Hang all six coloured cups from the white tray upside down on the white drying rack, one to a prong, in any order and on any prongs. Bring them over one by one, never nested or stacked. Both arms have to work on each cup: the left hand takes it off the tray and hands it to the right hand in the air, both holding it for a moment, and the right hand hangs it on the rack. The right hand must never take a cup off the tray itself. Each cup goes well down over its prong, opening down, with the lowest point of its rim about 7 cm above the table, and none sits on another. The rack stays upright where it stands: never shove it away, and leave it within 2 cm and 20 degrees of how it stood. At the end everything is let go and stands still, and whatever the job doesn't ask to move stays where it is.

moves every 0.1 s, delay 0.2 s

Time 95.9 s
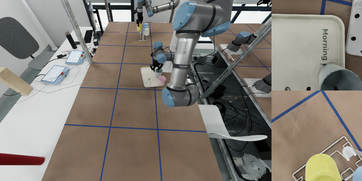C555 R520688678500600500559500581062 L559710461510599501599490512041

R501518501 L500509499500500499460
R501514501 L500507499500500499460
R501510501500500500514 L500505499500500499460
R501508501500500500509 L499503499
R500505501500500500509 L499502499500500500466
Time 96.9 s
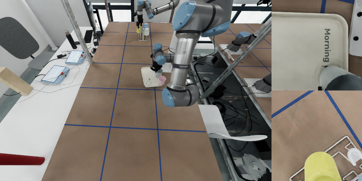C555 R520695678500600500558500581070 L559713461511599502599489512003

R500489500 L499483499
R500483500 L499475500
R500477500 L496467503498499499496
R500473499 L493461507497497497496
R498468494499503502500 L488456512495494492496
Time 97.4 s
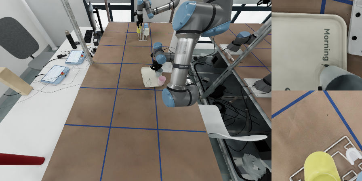C555 R520693679500600500559500581070 L559710461511599501599489512003

R496465488497505504500 L483453517493491488496
R493463477494505502500 L479453521493488484496
R492461469491504499500 L476453525493486481496
R490461459487502496517 L473455527494484480496
R488460452484500493517 L472455529495483479496
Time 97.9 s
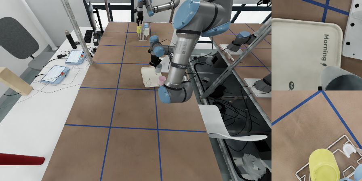C555 R519684676498600498561502579070 L555697465519598497596482519003

R486460446482498492517 L471455530497482478496
R485459442480497492517 L470455531498481478496
R484459439479497492500 L469456532500480478496
R484458437478497492500 L469456532501479478496
R484458437477497493500 L469456532503479478496
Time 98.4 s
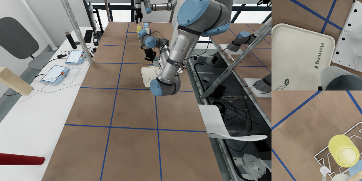C555 R516673662505598482561511578087 L547684473541591498585463537003

R484459437477497493500 L468456533504478477496
R483459437476497494500 L468456533506478478496
R483459437476497495500 L468456533507477478496
R483458437476497496500 L468456533509477478496
R483458437476498496500 L467456533509476478496
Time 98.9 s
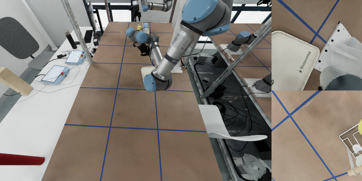C555 R511661643514590460560525576087 L538672482560579511564444552003

R483458437475498497500 L467455533511476479496
R483458438475499497500 L466455533511476479496
R483459438475499497500 L466455533512476480496
R483459437475499498500 L466456533513475480496
R484459437475500498500 L465456533513475480496
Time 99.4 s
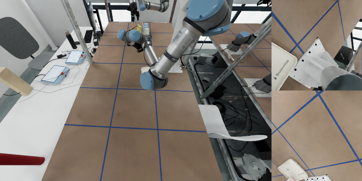C555 R506649624518577438560541569087 L529659492571561534535427558003

R483459437475501499500 L465456533514474481496
R483459437476502499500 L465456533514474481496
R482458436476503500500 L465457532514474482496
R482458437476504500500 L464457532514473482496
R483458437476504500500 L464457531514473482496
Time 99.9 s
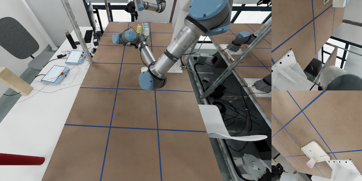C555 R501637606520558421561556556087 L520645502570540560504415552003

R483458437477505501500 L464457531513473483496
R483458437477506501500 L464457531513473484496
R483458438478507501500 L464456531513472484496
R483458438479507501500 L464457531512472485496
R483459438480508501500 L465458531512472485496
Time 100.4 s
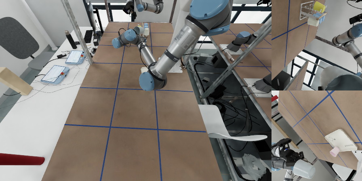C555 R496624587516537408563568538087 L510633512555518581475410537003

R483459438480509501500 L465458530511471486496
R483459438481510501500 L466458530510471487496
R483459438482511501500 L466457531509471487496
R484461442484511501500 L468460529508472489496
R485464446486511501500 L470462527507474490496
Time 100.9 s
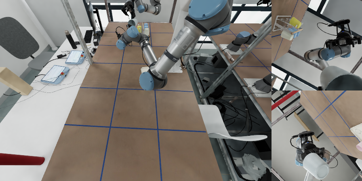C555 R491612568507516402564574517087 L500620521530501595453413515003

R487469454489510501500 L474468522505478492496
R489473461491508501500 L478472519504482494496
R492479470494506501500 L484479514502488497496
R494484477496503501500 L488483511501492498496
R496489485 L493489507501496499496
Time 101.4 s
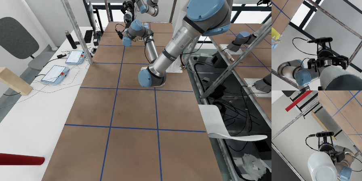C555 R486603554497503400565576501087 L492610529506493600443418498003

R498493490 L496493505
R499496494 L498495503
R499498497 L499497502
R500499498 L499498502
L499499501
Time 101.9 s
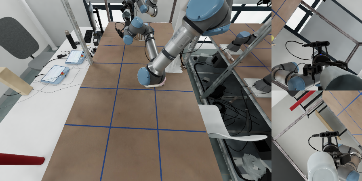C555 R485599548495500400564577497087 L489606531500491600442419493003

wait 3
R500499493
R499499488
R499500484
R499500482
R499500484
R499500484
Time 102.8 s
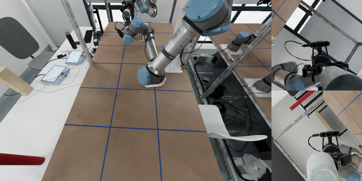C555 R485599546495500400564577497087 L489606531500491600442419493003

R499500485
R499501488
R499501490
R499501491
R499500494500500500460
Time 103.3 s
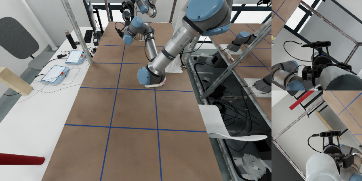C555 R485599541495500400564577497087 L489606531500491600442419493003

R499500496500500500460
R500500498500500500460
hold
R500500500500500500468
R500500500500500500477
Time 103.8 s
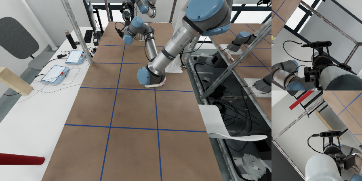C555 R485599539495500400564577497067 L489606531500491600442419493003

R500500500500500500478
R500500500500500500478
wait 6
L500500500500500500538
L500500499500500500538
L500500498500500500538
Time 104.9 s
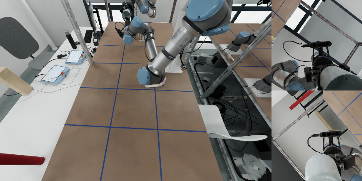C555 R485599539495500400564577497062 L489606531500491600442419493003

L500500497500500500538
R500500502 L500500495500500500532
R500500503 L499500493500500500516
R500500505 L499500492
R500500506 L499500492
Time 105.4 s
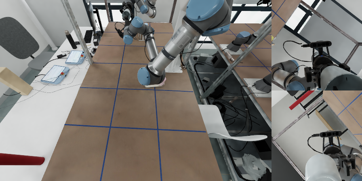C555 R485599539495500400564577497062 L489606531500491600442419493041

R500500507 L499500492
R500500507 L500500492
R500500506 L500500493
R500500506 L500500494
R500500505 L500500495
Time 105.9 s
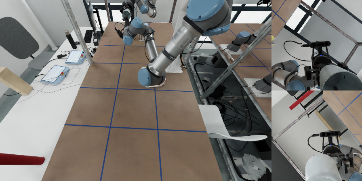C555 R485599541495500400564577497062 L488606529500491600442419493041

R500500505 L499500495
R500499505 L499500495
R500499505 L499500495
R500499505 L500500495
R500500505 L500499495
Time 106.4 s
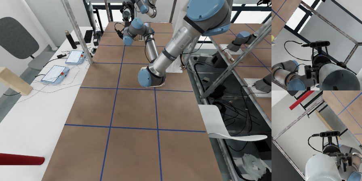C555 R485599542495500400564577497062 L488606527500491600442419493041

R500500505 L500499495
R500500505 L500499495
R500500505 L499500495
R500500505 L499500495
R500500505 L499500495
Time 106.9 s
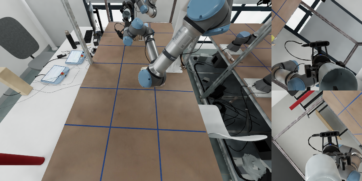C555 R485599543495500400564577497062 L488606526500491600442419493041

R500499504 L500500496
R500499503 L500500497
R500499502
hold
hold
